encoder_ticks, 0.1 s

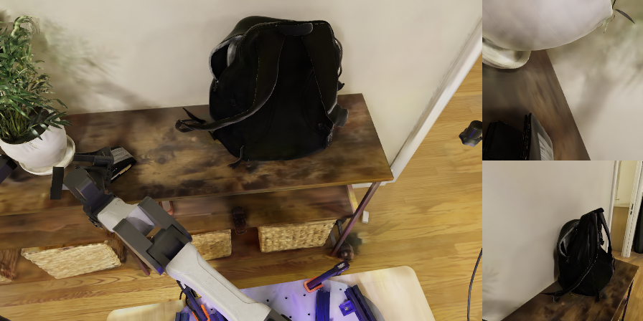R joints 42 177 131 30 30 -55, 585 377 74, 95 19 -24, 30 -39 87, 72. Camera -70 93 999, 54 -9 -84, -16 -99 1
2531,4059,3538,2385,2388,1419,72

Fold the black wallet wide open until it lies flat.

2521,4058,3533,2431,2375,1402,74
